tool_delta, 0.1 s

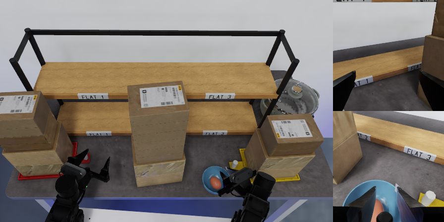R 253 969 446, -42 47 78, 88 -1 48, 30. L -243 915 483, 35 9 93, 94 3 -35, 91. Camera 1084, 2 79 61, 100 -2 0

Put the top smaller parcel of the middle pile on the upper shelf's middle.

R516491498503504488501 L513506500497502509495
